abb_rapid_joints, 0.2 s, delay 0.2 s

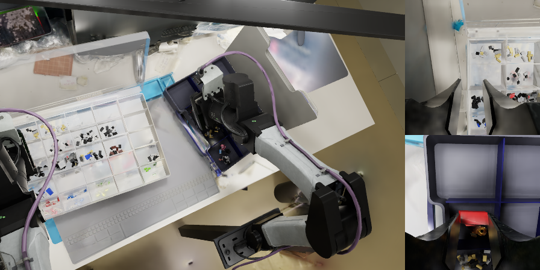R joints -1 92 49 -9 -9 -10, 371 -215 53, 61 14 -78, 21 -98 -1, 37. L joints 3 90 55 -7 5 5, 411 238 109, 74 -5 -67, -7 -100 -1, 28. Camera 209 135 936, 10 -35 -93, -39 -88 28
T_ROB_R: MoveAbsJ [-0.7,92.0,48.8,-8.9,-8.7,-10.1], vmax, fine, tool0;
T_ROB_R: g_MoveTo 37.0;
T_ROB_L: MoveAbsJ [2.7,89.8,54.5,-6.8,4.8,5.1], vmax, fine, tool0;
T_ROB_L: g_MoveTo 27.9;

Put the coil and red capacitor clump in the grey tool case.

T_ROB_R: MoveAbsJ [-0.6,90.2,50.5,-11.8,-8.3,-9.6], vmax, fine, tool0;
T_ROB_R: g_MoveTo 52.1;
T_ROB_L: g_MoveTo 28.4;
